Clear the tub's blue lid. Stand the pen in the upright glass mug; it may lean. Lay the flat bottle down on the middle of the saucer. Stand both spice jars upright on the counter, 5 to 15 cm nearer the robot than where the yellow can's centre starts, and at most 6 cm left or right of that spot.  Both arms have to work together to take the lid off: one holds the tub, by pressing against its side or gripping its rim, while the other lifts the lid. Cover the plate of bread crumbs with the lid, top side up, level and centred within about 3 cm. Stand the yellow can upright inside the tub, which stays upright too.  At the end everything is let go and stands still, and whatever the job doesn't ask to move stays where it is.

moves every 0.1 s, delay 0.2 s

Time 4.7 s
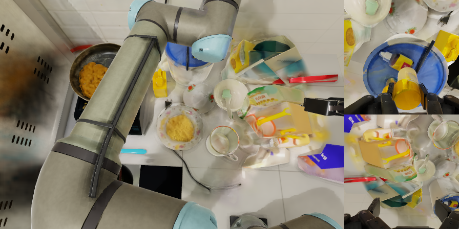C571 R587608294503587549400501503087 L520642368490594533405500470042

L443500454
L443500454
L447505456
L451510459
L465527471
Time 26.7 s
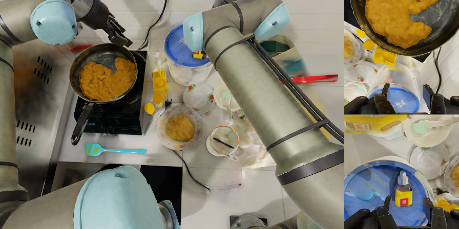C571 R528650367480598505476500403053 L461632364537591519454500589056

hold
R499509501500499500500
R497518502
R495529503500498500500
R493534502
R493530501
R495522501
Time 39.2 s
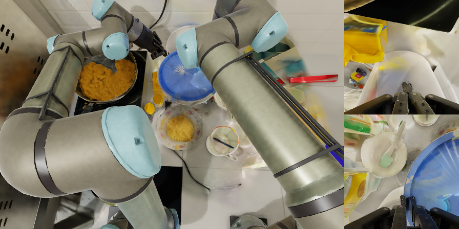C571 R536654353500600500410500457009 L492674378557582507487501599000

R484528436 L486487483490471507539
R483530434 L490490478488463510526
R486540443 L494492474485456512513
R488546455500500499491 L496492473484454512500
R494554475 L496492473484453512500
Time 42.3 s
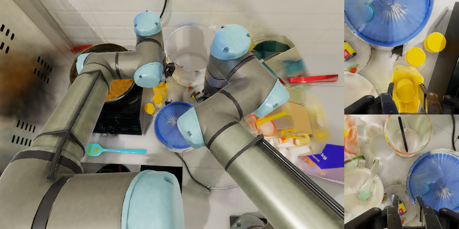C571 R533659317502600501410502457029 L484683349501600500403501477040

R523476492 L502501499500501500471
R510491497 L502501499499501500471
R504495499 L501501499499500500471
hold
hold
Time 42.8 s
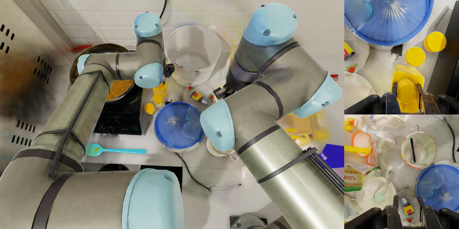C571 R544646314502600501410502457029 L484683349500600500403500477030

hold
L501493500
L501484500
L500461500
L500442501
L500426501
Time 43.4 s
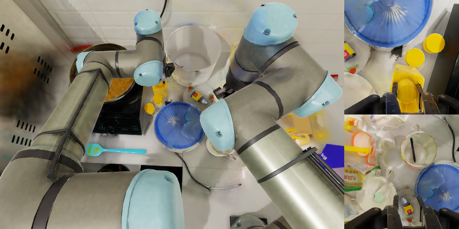C571 R544646314502600501410502457029 L484680349500600499403500477030

L500423501
L500419501
L500419501
L505429503
L509439505
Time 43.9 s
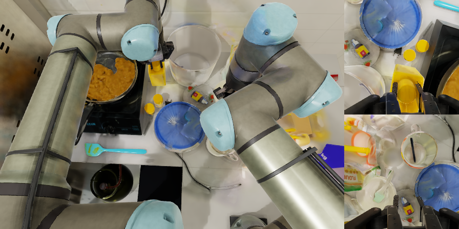C571 R544646314502600501410502457029 L484649350500600499403500477030

L527464515
L540482523
L557500533
L562504536
L564506537
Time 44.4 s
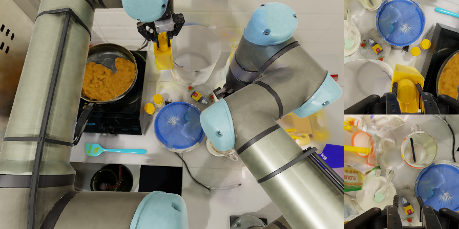C571 R544646314502600501410502457029 L494630356500600499403500477030

L560506534
L543504525
L530503517
L512501507
L506499503
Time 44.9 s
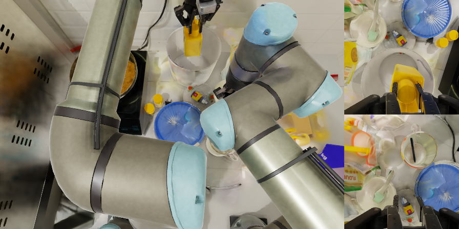C571 R544646314502600501410502457029 L518632371500600499403500477030

hold
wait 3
R506499497 L500507500
R511498493 L500515500
R526494484 L500537499
R537492478 L500551498
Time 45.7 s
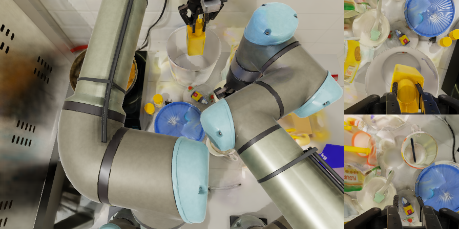C571 R545646313502600501410502457029 L521634372500600499403500477030

R546490474 L500566497
R545490473 L500568498
R534492479 L501570498
R523495485 L501570499
R509498494 L501557499
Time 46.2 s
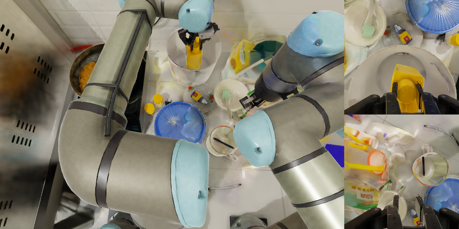C571 R562642304502600501410502457029 L521659371500600499403500477030

R504499497 L500543499
L500528499
L500522499
L500511500500500500515
L500505500500500500515
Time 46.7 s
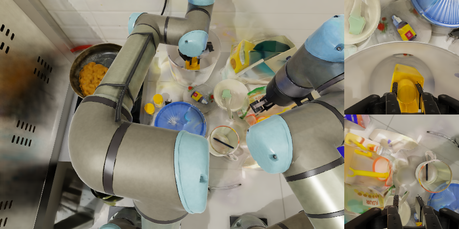C571 R566641301502600501410502457029 L521680371500600499403500477030

L500501500500500500515
L500501499500500500507
hold
hold
hold
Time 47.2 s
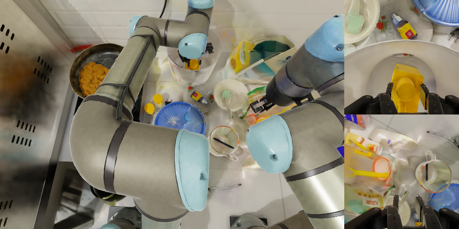C571 R566641301502600501410502457029 L521682371500600499403500477045

hold
L501492500
L501485500
L500464500
L500449500
L497434500
L494431499
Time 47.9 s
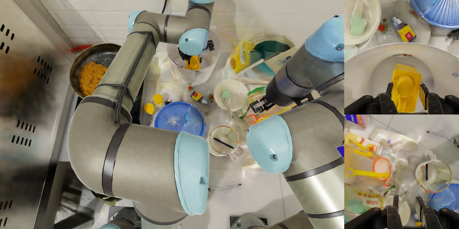C571 R566641301502600501410502457029 L521675371500600499403500477044

L477439496
L460450494
L442465490
L435472488
L434478488
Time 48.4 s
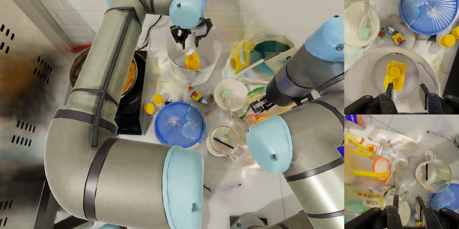C571 R566641301502600501410502457029 L512649369500600500403500477044

L438479489
L455485492
L469490494
L487495497
L493497499
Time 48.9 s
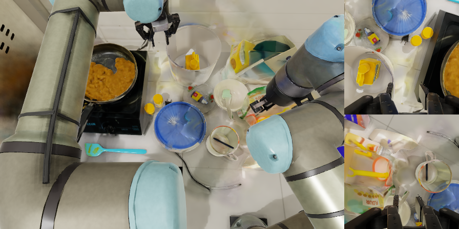C571 R566641301502600501410502457029 L487640364500600500403500477044

L498499500
L498500500
hold
hold
hold
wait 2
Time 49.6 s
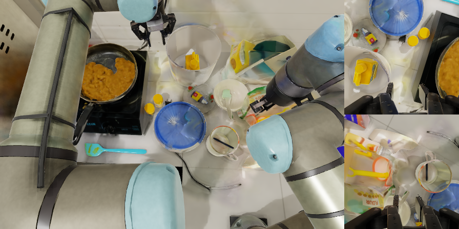C571 R566641301502600501410502457029 L485639363500600499403500477044

hold
hold
hold
hold
hold
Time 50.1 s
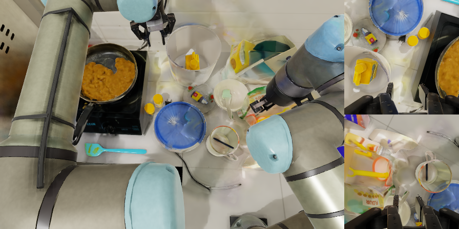C571 R566641301502600501410502457029 L485639363500600500403500477044

hold
hold
hold
hold
hold
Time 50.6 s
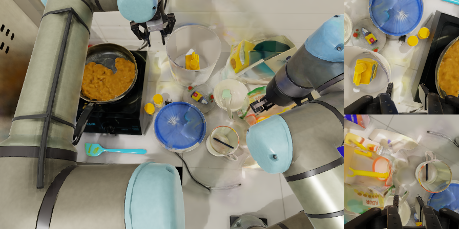C571 R566641301502600501410502457029 L485639363500600500403500477044

hold
hold
hold
hold
hold
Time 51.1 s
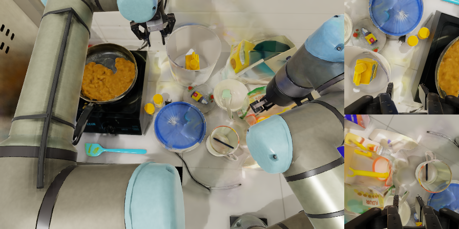C571 R566641301502600501410502457029 L485639363500600500403500477044

done
